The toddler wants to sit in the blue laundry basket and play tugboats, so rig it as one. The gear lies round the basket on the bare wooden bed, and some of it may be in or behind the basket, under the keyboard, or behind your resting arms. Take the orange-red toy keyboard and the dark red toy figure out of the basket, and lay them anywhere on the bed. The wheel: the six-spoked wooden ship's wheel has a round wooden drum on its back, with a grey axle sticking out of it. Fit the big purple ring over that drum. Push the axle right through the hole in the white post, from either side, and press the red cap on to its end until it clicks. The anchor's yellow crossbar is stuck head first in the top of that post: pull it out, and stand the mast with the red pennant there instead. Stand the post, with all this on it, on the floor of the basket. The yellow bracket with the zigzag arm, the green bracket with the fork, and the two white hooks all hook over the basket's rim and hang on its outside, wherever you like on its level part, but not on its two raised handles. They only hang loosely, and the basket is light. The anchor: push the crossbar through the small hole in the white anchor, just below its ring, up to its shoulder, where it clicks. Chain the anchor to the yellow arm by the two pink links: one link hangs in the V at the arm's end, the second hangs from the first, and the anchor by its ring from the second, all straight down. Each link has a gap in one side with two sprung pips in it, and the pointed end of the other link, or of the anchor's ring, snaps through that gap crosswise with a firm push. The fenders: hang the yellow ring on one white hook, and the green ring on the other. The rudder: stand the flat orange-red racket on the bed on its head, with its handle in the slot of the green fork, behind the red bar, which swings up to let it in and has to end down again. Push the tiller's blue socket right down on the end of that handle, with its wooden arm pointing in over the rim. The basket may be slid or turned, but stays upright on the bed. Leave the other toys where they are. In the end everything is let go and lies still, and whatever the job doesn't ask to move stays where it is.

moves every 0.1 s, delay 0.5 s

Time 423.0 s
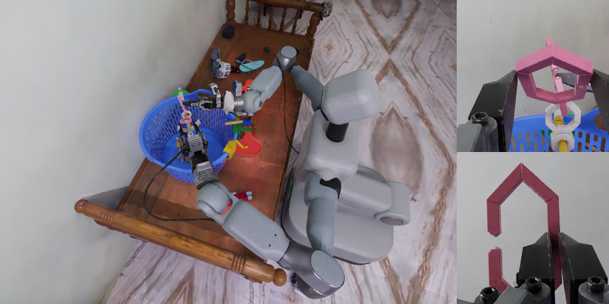C559 R453676413404481479473547584006e574694505 L462662380464489592593497536042e561678256

L499505511502500499490
L498504509
L499505508501500499490
L499503507
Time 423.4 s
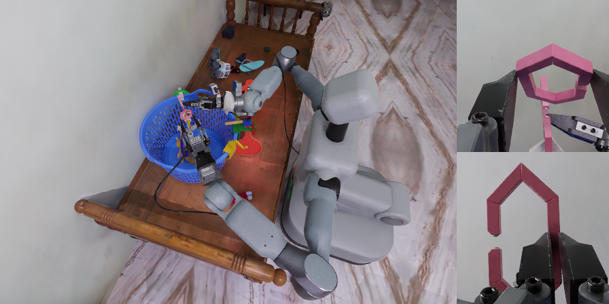C559 R453676413404481479473547584006e574694505 L462661384460474588591486538042e559682256

L499504508502500499490
L499503507
L500503505
hold
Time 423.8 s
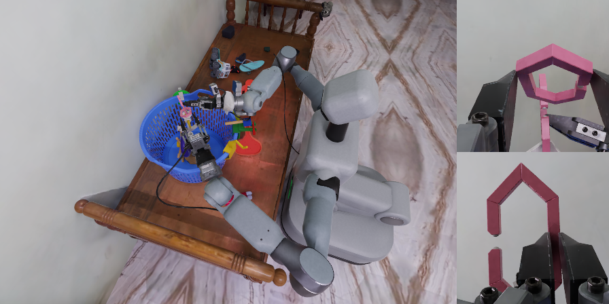C559 R453676413404481479473547584006e574694505 L461662387459473587591484538042e557679258

hold
hold
hold
L499503501500496499490
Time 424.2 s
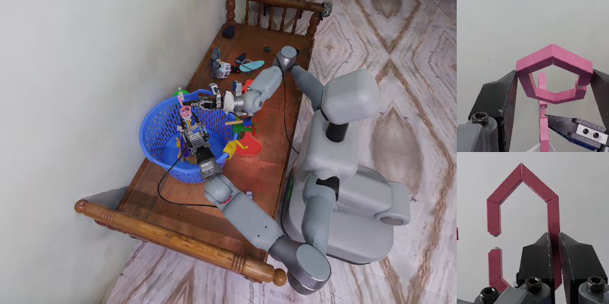C559 R453676413404481479473547584006e574695505 L460663389459472587591483538042e555677259

L498506501499492497490
L501507503499491497490
L503504502500495499490
L504502503
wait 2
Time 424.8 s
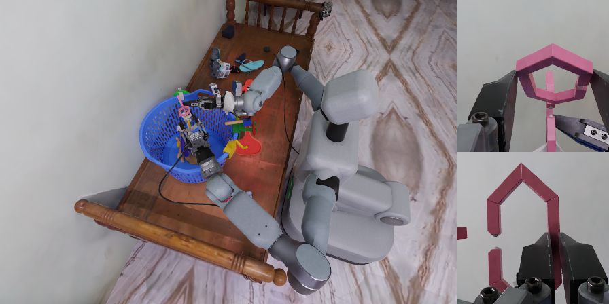C559 R453676413404481479473547584006e574695505 L459664389452473584588481544042e555677259

hold
hold
hold
L499501502
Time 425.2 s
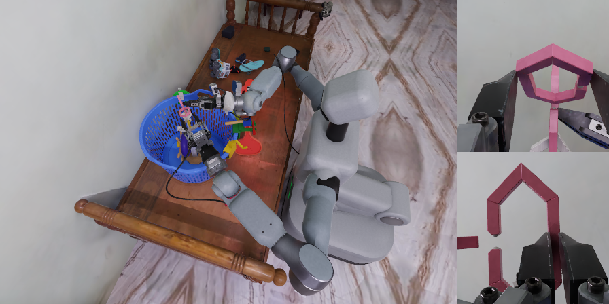C559 R453676413404481479473547584006e574695505 L460665390449473582586480547042e556677259

L498503505
R501498498 L499504504499500499490
R502497496500499501495 L500505502
R503496493 L501504502
R503495493 L501505503499500499490
R504494492500498501495 L502507503
R504493491500498502495 L503507504498501499490
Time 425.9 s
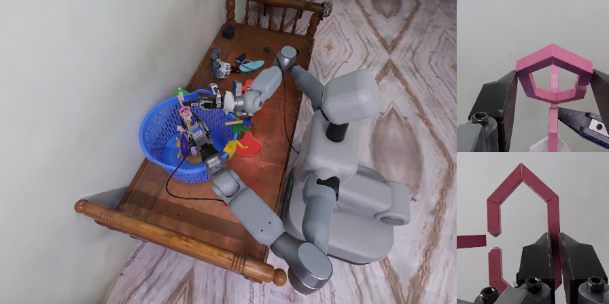C559 R453676413404481479473547584006e574694505 L459666391448474582586480548042e555676259

R503495495 L502506503
R502496497 L501506502
R500498502 L499505504
R499499504500500500495 L498505507500500499490
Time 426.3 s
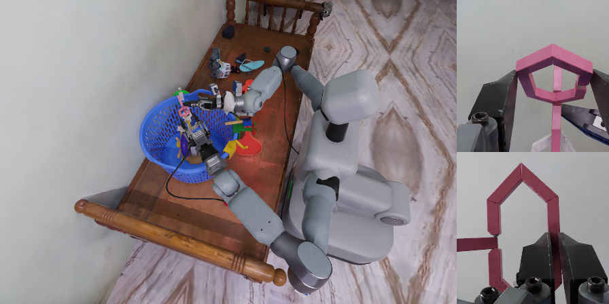C559 R453676411404481478471546584006e574694504 L459667392448474581585480548042e555675260

R498501506 L497503508
R497503506500502499495 L498502507501500501490
R497504506 L497501506
R498503504 L496502506
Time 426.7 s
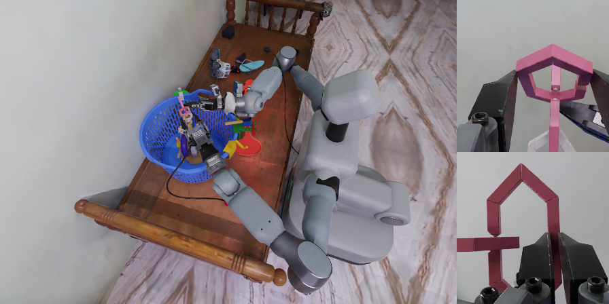C559 R454675410405480477470546584006e573694504 L459668393448476582585480548042e555674260

R499502502 L498500504
R499502502
hold
hold
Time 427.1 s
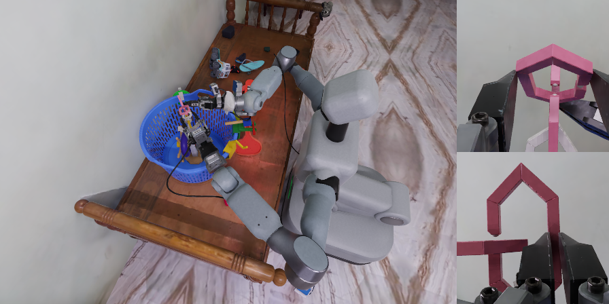C559 R453676413404481479472546584006e574694505 L458669396448474582585480548042e552672263

hold
hold
hold
L498495503498500499490
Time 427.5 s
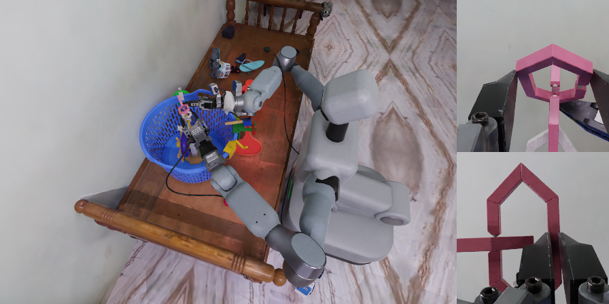C559 R453676413404481479472546584006e574695505 L457669396448474582585480548042e551670264

L496489505495501498490
L496484505491502498490
L495484504488502496490
L495484504486502496490
L495483504486502496490
L495484503487502496490
L495486502490501497490
L495488502492501498490
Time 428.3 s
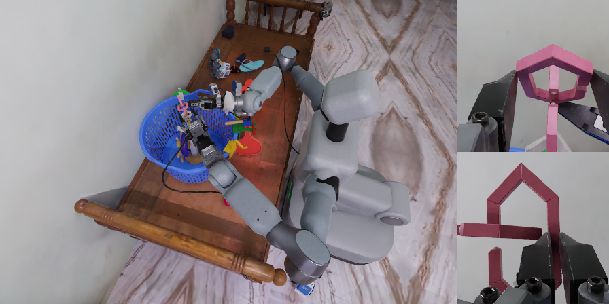C559 R453676413404481479472546584006e574695505 L456667399449489585585480548042e553665266

L496491503492501497490
L496491502492501497490
L496490502492501498490
L496491501494501498490
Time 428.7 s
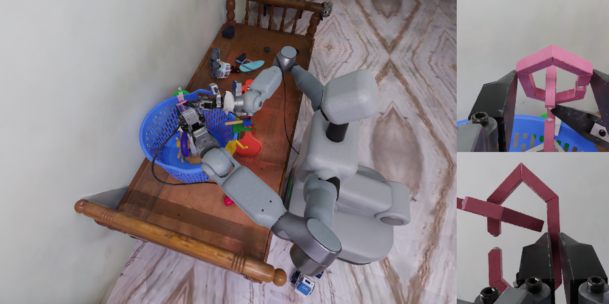C559 R453676413404481479472546584006e574695505 L454663401452509587586484549042e555656272

R500500500500500499514 L497494500
R500500500500500499514 L498498499
R500499500500500500511
hold
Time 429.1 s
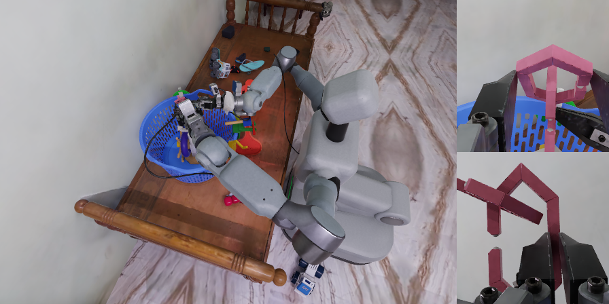C559 R453676413404481479472546584006e574695505 L453661403455522586586485549042e555649277

hold
hold
hold
hold
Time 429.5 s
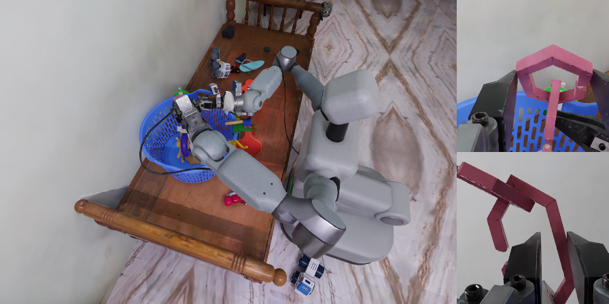C559 R453676413404481479473546584019e574695505 L453659403455524586586486549041e555647279

hold
hold
hold
R515502503
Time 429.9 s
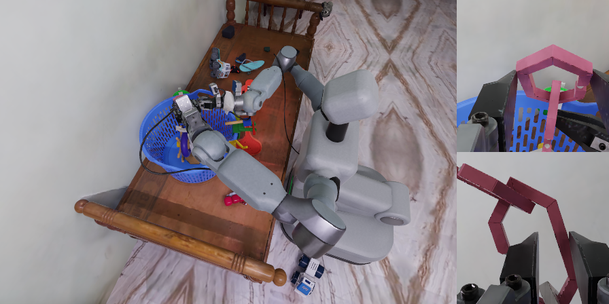C559 R453676413404481479472546584019e574695505 L453659403456524586586486549041e555647279

R529505506
R536506507
R526505502
R525505505503499500500 L500499497
R530505512506498501500 L500499495
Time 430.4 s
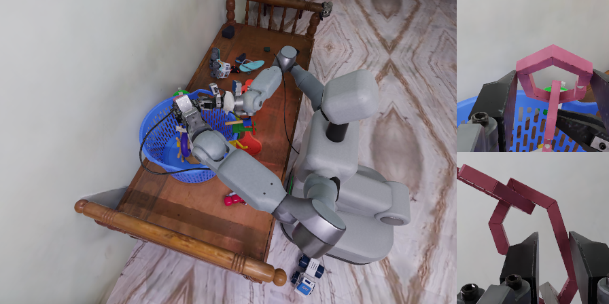C559 R456677415404481479473546584019e577695507 L453660403456525586586486549041e555647279

R528504512505498501500 L499498494
R515499515510497501500 L501496484499499500490
R505494520517494502500 L503493473498499500490
R497490530518495502514 L512492470497499500490
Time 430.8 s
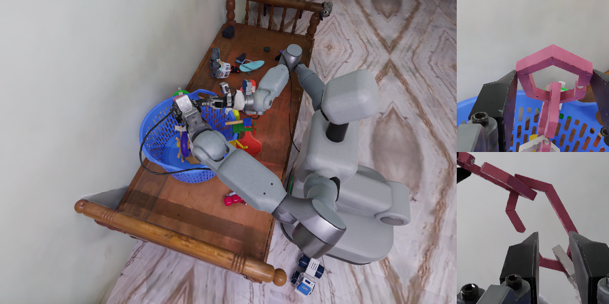C559 R468678418404481478471544585019e587695512 L453659403456525586586486548041e556647279

R494490531517496502514 L519495471496498499490
R494489530518496503509 L525497475495498499490e530498488
R493490531518496503500 L526499476495498499490e532496491
R493490531517495502500 L527499476494499499490
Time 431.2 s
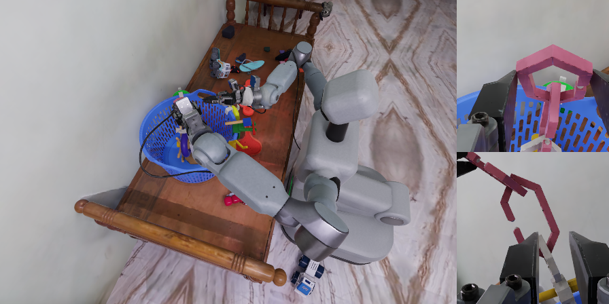C559 R474677422407483468465530589019e599695516 L454659397456527586586486549041e559648276

R493489532517495502500 L527499476494499499490
R493488533517496503500 L526499477495498499490e533497495
R493489532517496503500 L526499477495498499490e537494499
R493491531517496502500 L526501476494498499490
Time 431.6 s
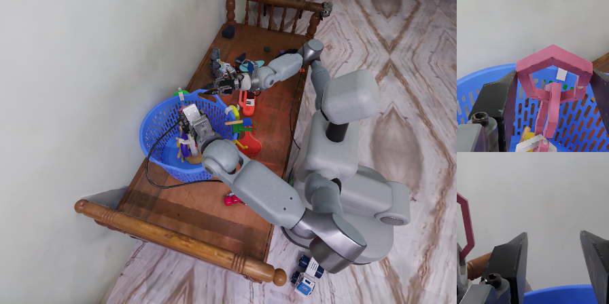C559 R472674432411489456456503590032e611694519 L463657386454533582584488552041e569649271

R493492531518496502500 L526500476495498499490
R494496529518495502500 L527500478495499498490e547485514
R495499529517496502500 L526501476494498499490e552479523
R496504528517496502500 L524502474494497499490
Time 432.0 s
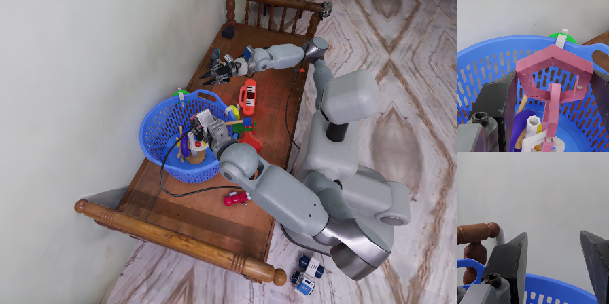C559 R471670442416499446448478582032e614691519 L475657376453541578583490555041e582648268

R497508526518495501500 L525502475494497499490
R497513526518496501500 L525504476494498499490e543490525
R498515525517496501500 L526505476494498498490e542491527
R500522523518496500500 L525509476494497498490
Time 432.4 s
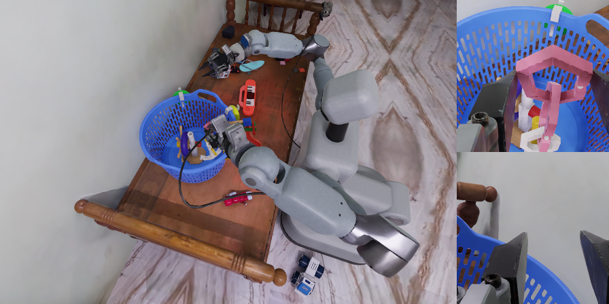C559 R469669454421513441442453566032e613687518 L488657366453549573582493557041e601644273

R500526523518496500500 L525510478494497499490
R502529521517496500500 L525513482494498498490e532500521
R502531519516497499500 L523516484494498498490e530499524
R502521512511498499500 L514513488496498499490
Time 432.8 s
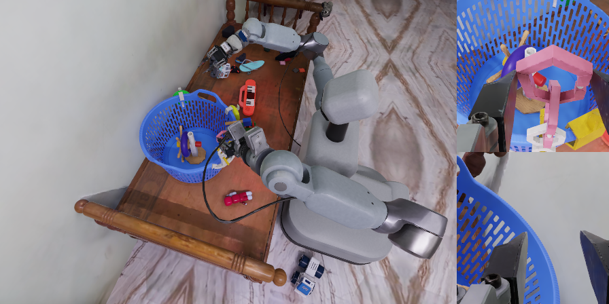C559 R469675463425527440439438549032e611685517 L498659358453555569581495559041e616641281

R502521511511498500500 L512515492497499499490
R503528514514497500500 L514521492495499498490e519498523
R503526511511497499500 L512518494496499499490e519494531
R503525512511498499500 L508521496496498499490
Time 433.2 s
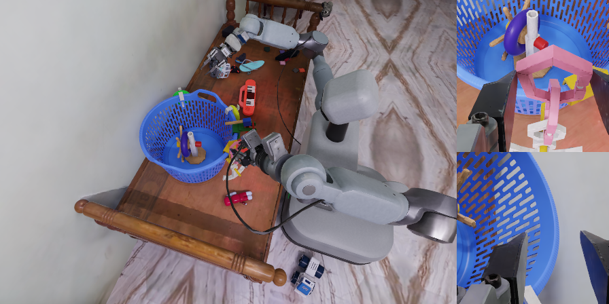C559 R470687472428543445437427526032e610683517 L509664350452563562578499562041e629641289

R504530514514497499500 L508526499496498498490
R504526511511497499500 L507523500497499498490
R504526511511498499500 L505524502498500499490
R504531514514497499500 L504527503497500500490e507500511
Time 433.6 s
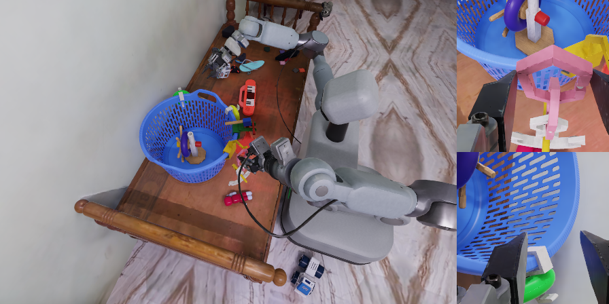C559 R471696476430551450436424512032e610683517 L513670347452566558578501563041e636641295

R504526510511497499500 L504524504e506499512
R503525510511497500500 L503524505498499498490
R504531514514497500500 L503527507497499498490
R504528510511498499500 L503523507497500499490
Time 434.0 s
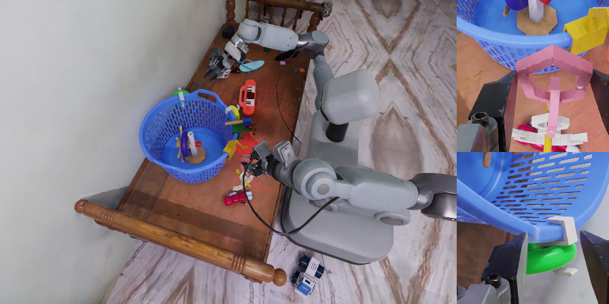C559 R472708483432562460435424493032e611683517 L516680347452569554577503564041e640641300

R504527509511497499500 L504523510498500499490e502504496
R504530512514496499500 L504525512498499499490e502504494
R505528510511498498500 L506522511
R505528509511498499500 L506520513498501499490
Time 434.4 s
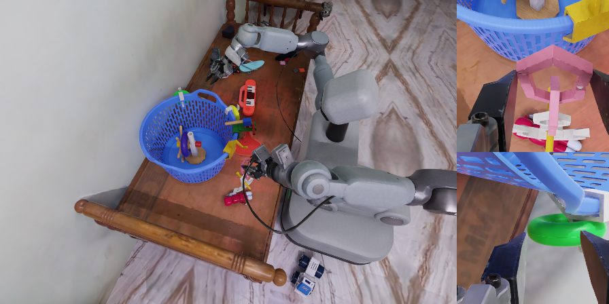C559 R473718488434568468436427477032e612683517 L517688349452571551576504565041e642642303

R504531513514497500500 L506521517
R505528510511497499500 L506519514498500499490e500501497
R505528508511497498500 L507517516e499502495
R504531513514497499500 L508514523
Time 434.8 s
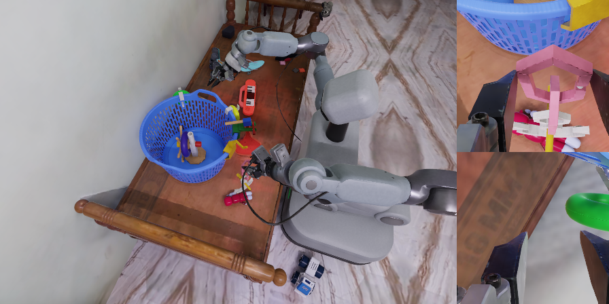C559 R474730493436574480436434461032e613684517 L518698354453573549575505566041e643642303

R505529509511497499500 L508513518498500500490
R505528509510497499500 L508511518e499500498
R504531513514497499500 L508509524e496500494
R505529509511497498500 L508507521
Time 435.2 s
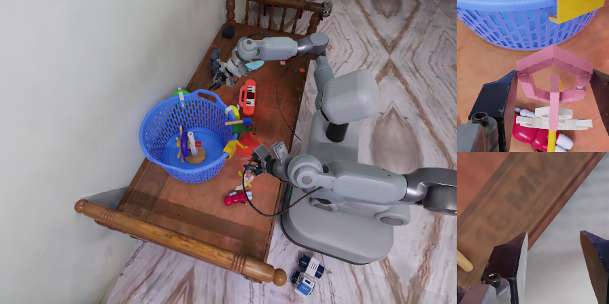C559 R475739498436576491438442448032e613685518 L520703359453574548575505566041e643642303

R506529507510497498500 L508508520
R504531512514497499500 L508508523e496496502
R505529508511497499500 L507508519e492497493
R505529507511497499500 L505505510
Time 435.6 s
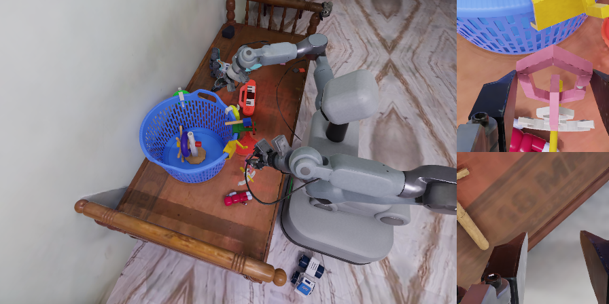C559 R476750504437577504440454435032e613687518 L523707369452574547575506566041e644642305

R504528510512497499500 L502503503
R506530507510497498500 L501502502
R503517503506498499500 L501502501e492500488
R503514502505499499500 L500502500e491500486
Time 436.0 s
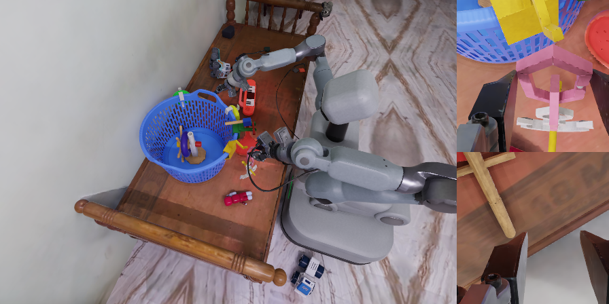C559 R478761509437577514442467426032e612688518 L525709377452574547575506566041e643642305

R501513504506499500500 L501502501
R503516504505498499500e498507501
R503513503504498499500
R502509502503499499500
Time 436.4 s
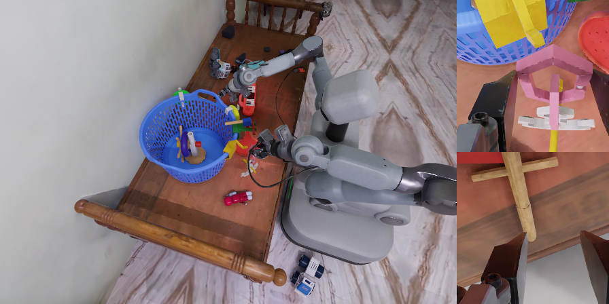C559 R479770513437574523444478420032e611689518 L526710378452574547575506566041e642642303

R502508502503500500500
R501509502503499500500
R502510501503499499500
R502508502
